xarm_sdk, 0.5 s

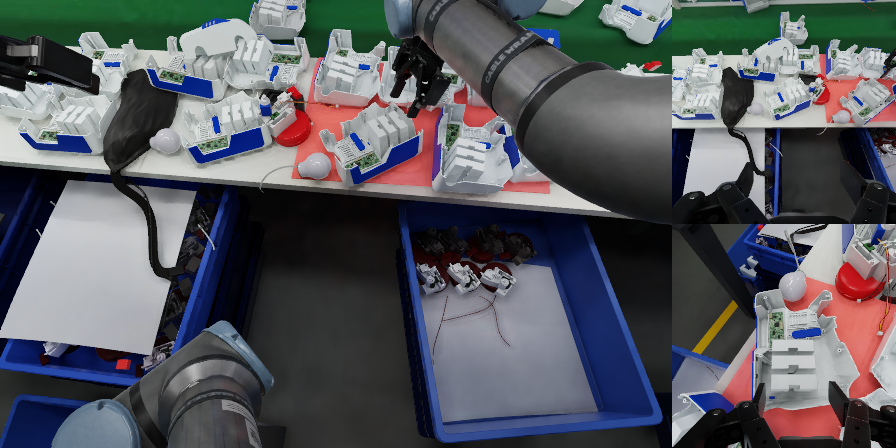R 664 -4 106, -38 35 -86, 83 53 -14, 67. L 368 374 433, 47 3 -88, 2 -100 -2, 87. Camera 75 -10 755, 43 14 -89, 15 -99 -8
right.set_servo_cartesian([664.3, -3.6, 105.8, -170.5, -29.7, 118.0])
right.set_gripper_position(654)
left.set_servo_cartesian([367.6, 374.0, 432.7, -178.7, -27.7, 0.3])
left.set_gripper_position(849)

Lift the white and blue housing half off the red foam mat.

right.set_servo_cartesian([643.1, 16.2, 61.4, -170.5, -29.7, 117.8])
right.set_gripper_position(656)
